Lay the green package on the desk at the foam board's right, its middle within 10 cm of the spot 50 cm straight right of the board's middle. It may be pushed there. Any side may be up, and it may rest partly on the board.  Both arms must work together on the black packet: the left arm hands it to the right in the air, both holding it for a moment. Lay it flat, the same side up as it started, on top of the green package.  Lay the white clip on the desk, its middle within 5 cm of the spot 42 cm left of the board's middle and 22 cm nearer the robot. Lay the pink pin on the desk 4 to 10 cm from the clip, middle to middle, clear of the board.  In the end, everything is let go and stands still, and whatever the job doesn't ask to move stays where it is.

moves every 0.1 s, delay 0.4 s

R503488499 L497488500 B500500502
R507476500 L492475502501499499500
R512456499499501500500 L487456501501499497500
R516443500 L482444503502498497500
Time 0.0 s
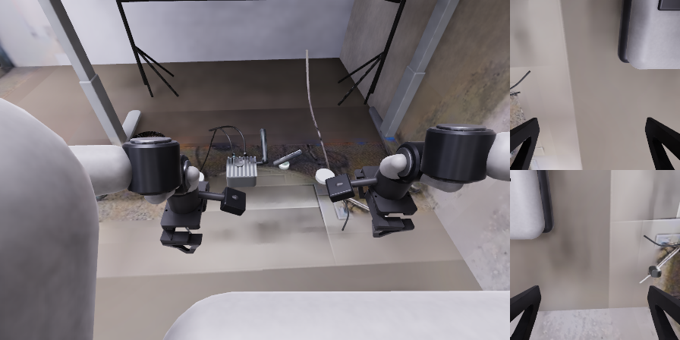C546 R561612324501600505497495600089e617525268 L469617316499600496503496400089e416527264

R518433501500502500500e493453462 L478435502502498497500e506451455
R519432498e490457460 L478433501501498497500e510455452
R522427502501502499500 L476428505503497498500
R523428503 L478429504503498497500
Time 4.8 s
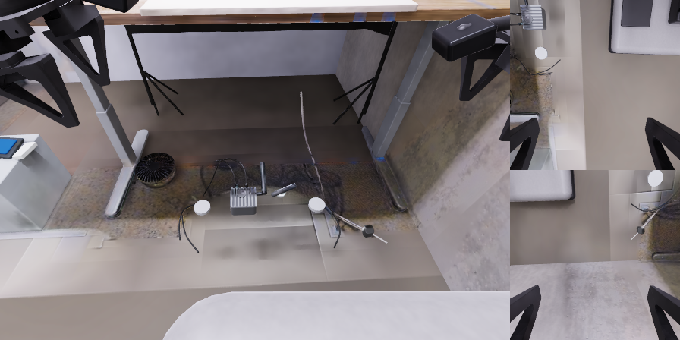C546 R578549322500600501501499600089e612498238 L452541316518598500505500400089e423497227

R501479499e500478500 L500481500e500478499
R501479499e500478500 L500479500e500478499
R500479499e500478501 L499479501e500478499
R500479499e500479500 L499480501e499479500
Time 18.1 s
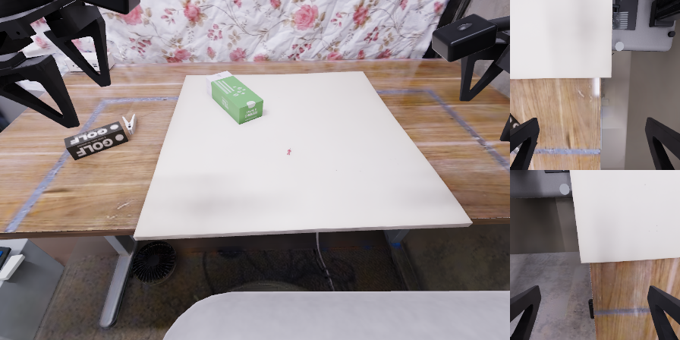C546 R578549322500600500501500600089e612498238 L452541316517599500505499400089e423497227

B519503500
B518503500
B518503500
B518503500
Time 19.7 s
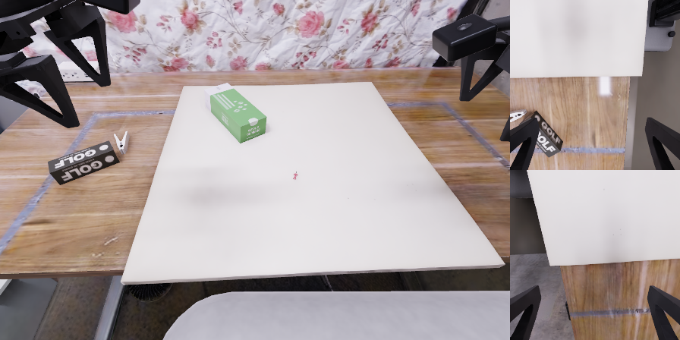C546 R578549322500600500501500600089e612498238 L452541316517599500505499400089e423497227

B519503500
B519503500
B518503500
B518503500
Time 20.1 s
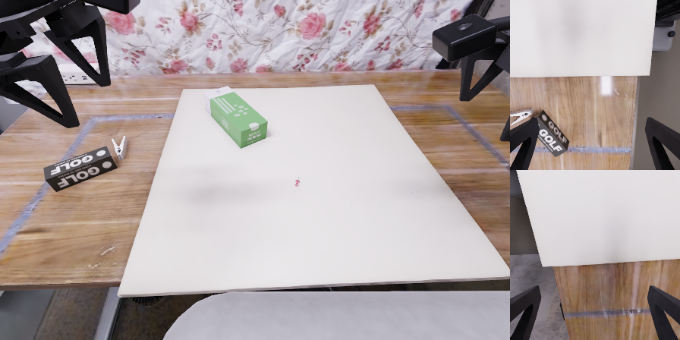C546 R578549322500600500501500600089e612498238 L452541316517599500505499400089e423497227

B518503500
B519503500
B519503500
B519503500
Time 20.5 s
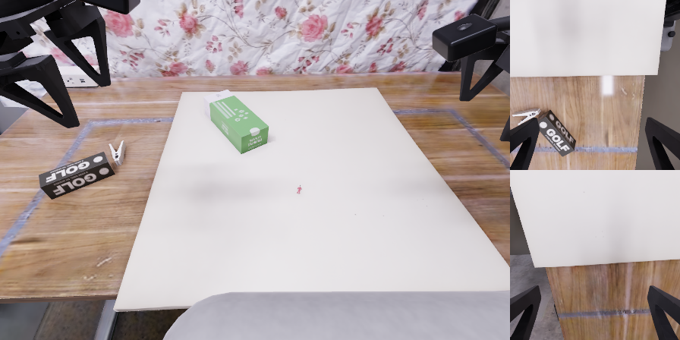C546 R578549322500600500501500600089e612498238 L452541316517599500505499400089e423497227

B519503500
B514502500
B509502500
hold
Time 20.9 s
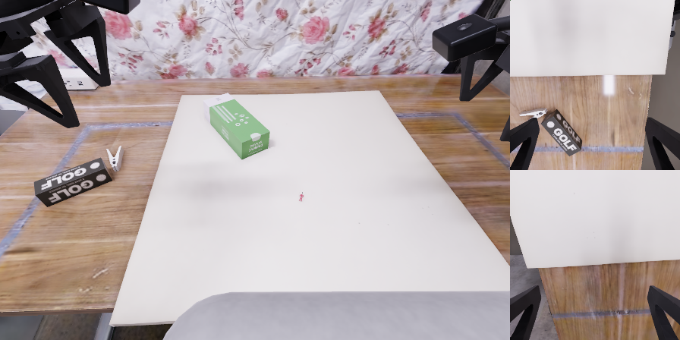C546 R578549322500600500501500600089e612498238 L452541316517599500505499400089e423497227

hold
hold
hold
R489502506500504501500 L489506501501497496493
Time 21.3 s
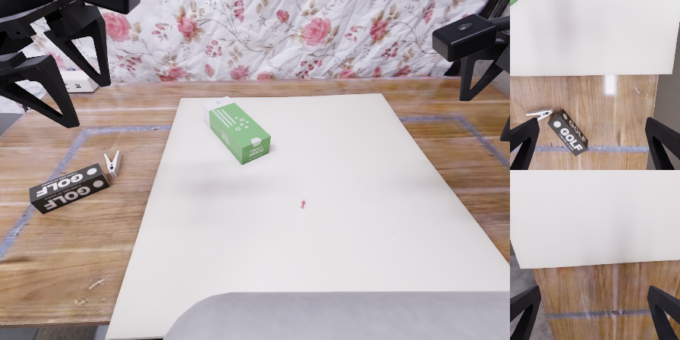C546 R578549322500600500501500600089e612497238 L452541316517599500505499400089e423497227

R478504512500507503500 L478512502501494493493
R459509523500510506500 L459523502501489489486
R449512529501514507500 L449530503501487486486
R441515533501516508500 L440535502502484484491
R437516533501516509500 L439536503503483484500
R437517535502516508500e477522574 L439537502504483484500
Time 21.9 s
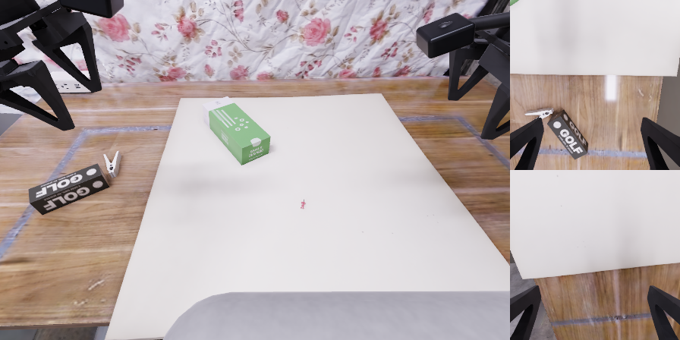C546 R572551325497600501510500600089e611498245 L446544316523597503509501400079e423498225

R437519533502517508500e473541577 L440537503505484485500
R436518532502517508500 L439537503506484485500
R435521531501516509500 L440538503506484485500
R433519535503519508500e446486527 L450542503506487487500
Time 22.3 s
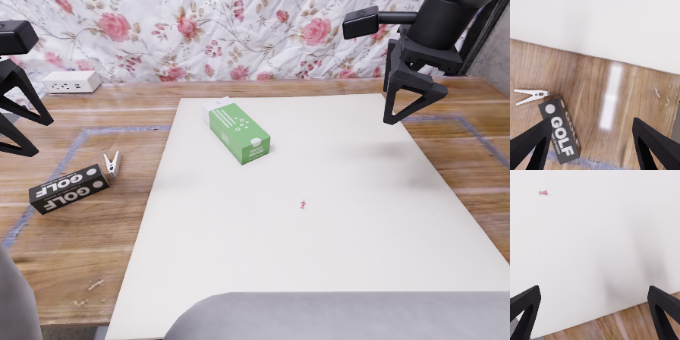C546 R550555338486599507535498594089e605502271 L423558318543589514530501404067e423499223

R426515543506523509500e435472520 L456545503505489489500
R426506543509522506500e429472516 L477541502502494494500
R431498539511518505500 L493538499499498498500
R442509531508515504500 L502520500
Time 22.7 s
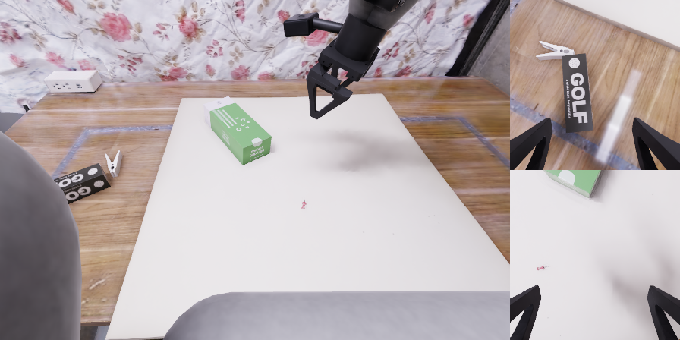C546 R528563350478597513555501584089e592512293 L398572319555576534551502414067e420503232

R450518526507514503500 L499506500
R468521515505508501500e455499500 L498499501
R484522504 L497498500
R495512501 L498498500
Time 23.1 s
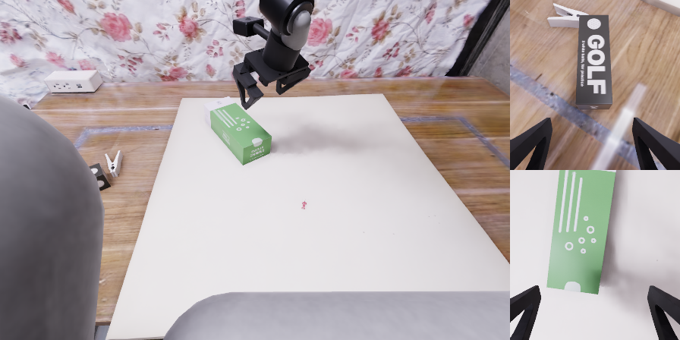C546 R504568365474593528576501565089e570504298 L390586319558570541557500418067e416510242

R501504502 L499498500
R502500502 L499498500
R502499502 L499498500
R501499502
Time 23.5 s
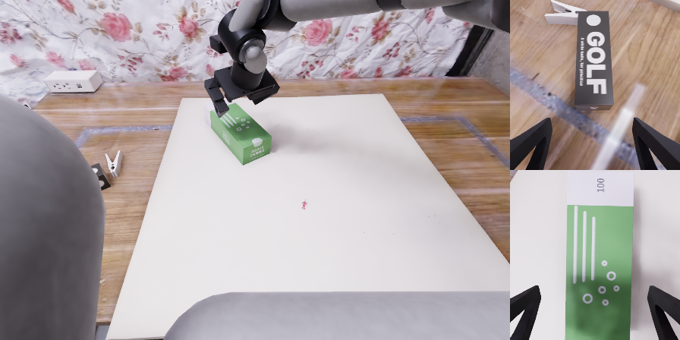C546 R490578371476590536583500556089e552504299 L390588319559570540557499418067e416511243

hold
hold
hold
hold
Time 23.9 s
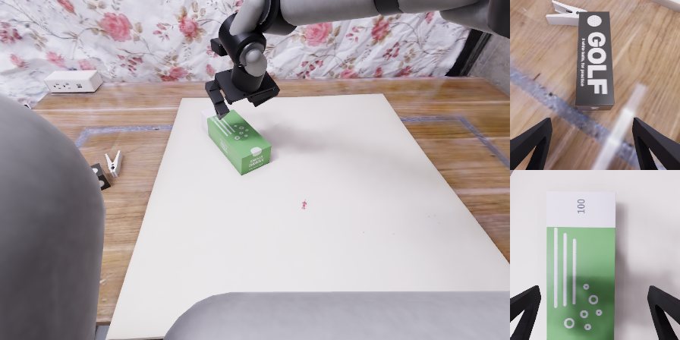C546 R490579371476590536583500555089e552504299 L390588319559570540557499418067e416511243

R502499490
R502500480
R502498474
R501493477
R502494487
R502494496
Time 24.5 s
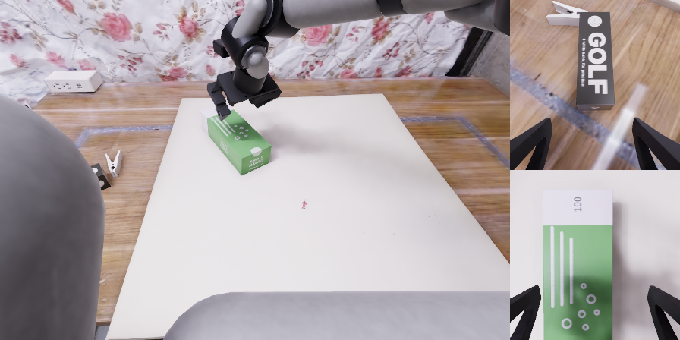C546 R491580369476590536584500555089e553503298 L390588319559570541557500418067e416511243

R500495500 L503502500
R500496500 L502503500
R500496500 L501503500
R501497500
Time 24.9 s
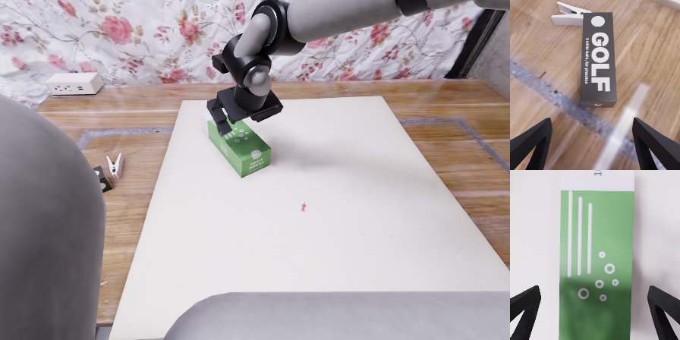C546 R491583361475590535582500557089e554500295 L389588319557570542558501419067e416511244

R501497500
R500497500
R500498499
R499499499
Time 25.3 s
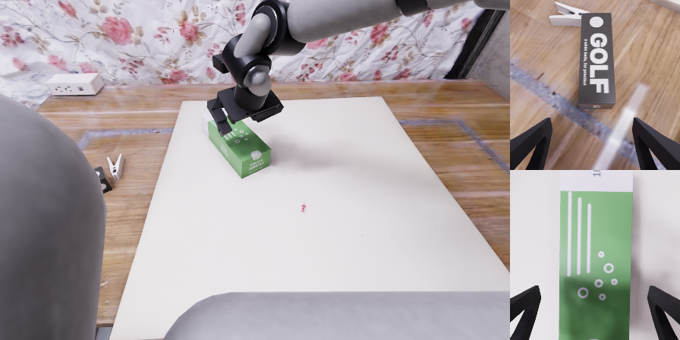C546 R492583362476590536583500556089e554500295 L390589319558570541558500418067e416512244

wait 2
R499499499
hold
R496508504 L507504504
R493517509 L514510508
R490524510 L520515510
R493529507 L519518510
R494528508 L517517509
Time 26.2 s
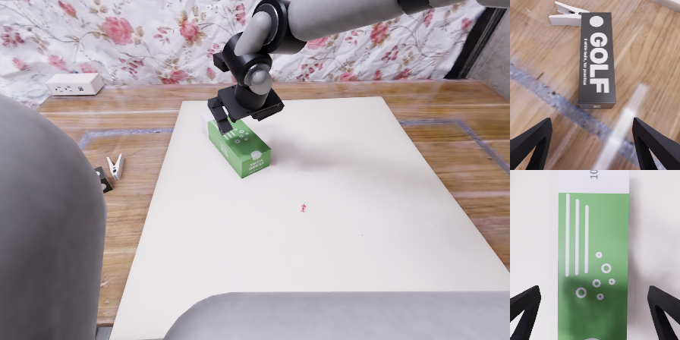C546 R492582362476590536583500556089e555499295 L389590319558570541558500418067e415512244

R493526509 L516518509
R494522507 L514516506
R495518504 L512513504
R497510502500499500493 L506506501499500500493
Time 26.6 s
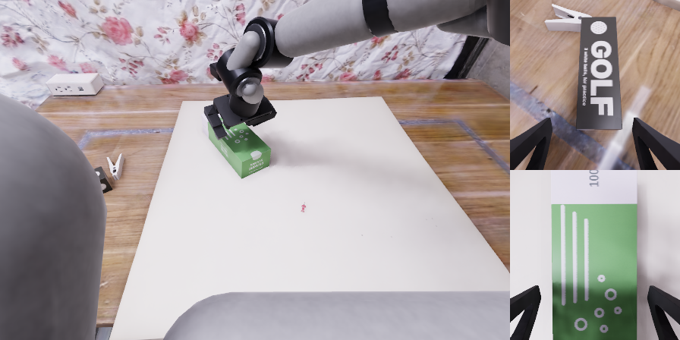C546 R488590366476590537584500554089e550506299 L395595324558570543558502419067e415513246

R499505501500499500493 L503502500499500500493
R500502501500499500486 L501501499499500500486
R501502501500499500486 L501501499499500500486
R500502500500499500486 L501500499499500500486
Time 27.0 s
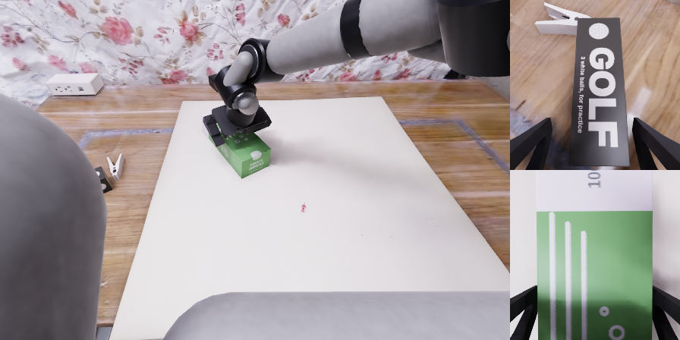C546 R487597369476590537584500554089e547511301 L400600327558569543558501419067e415515248

R500502500500499500486 L501500499499500500486
R501502500500499500486 L501500499500501500486
R501501500500500500493 L500500499500501500486
R501501499500500500493 L500500499500500500486
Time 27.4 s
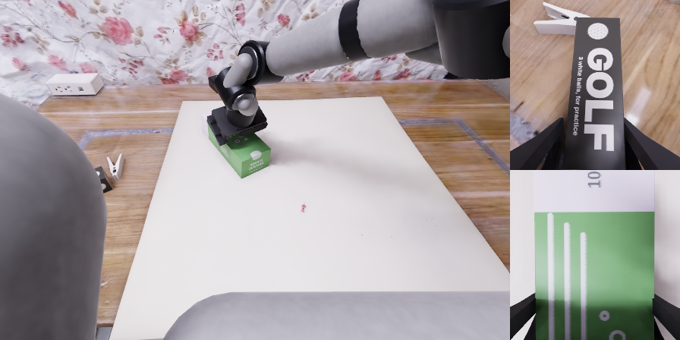C546 R486597369476590537584500555070e547512301 L400601327558569543558501419045e415515248

R501501499500500500493 L500499500500500500493
L500499499500500500493
R501493500 L500492500500500500493
R501485500 L500486500
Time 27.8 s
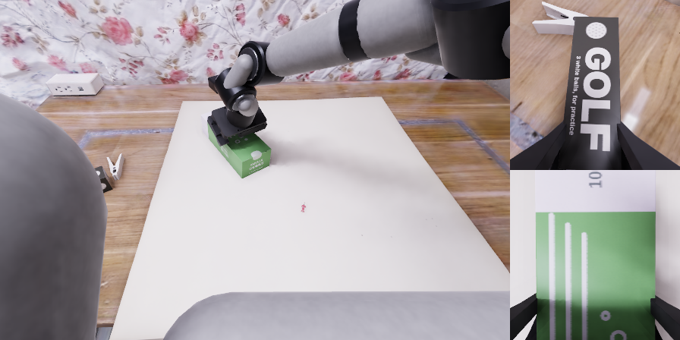C546 R486598369476590537583500555069e547512301 L400601327558569542558501419035e415515248

R500475500 L501476500
R500468501 L499469500
R497468501 L498471501
R498474500 L498477501
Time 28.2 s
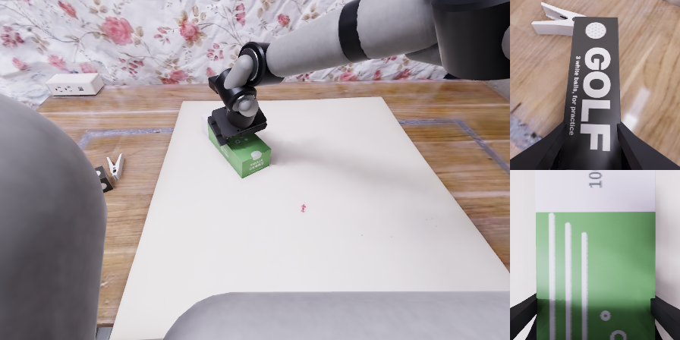C546 R486598369476590537583500555069e547512302 L401601327558569542558500419035e415515248

R499485499 L500486502
R498491499 L500492502
R498494498 L500496501
R497494498 L500496501
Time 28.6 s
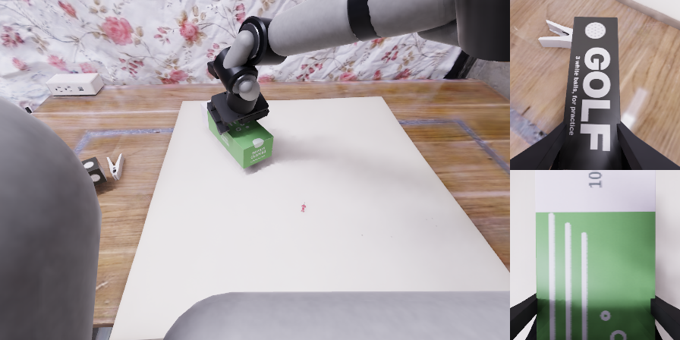C546 R487589370477590537583499555069e547507300 L401593326558570541558499419035e416511244

R498494499 L500496501
R498494499 L500496501
R498495499 L500496501
R499497499 L500498500
R499498499
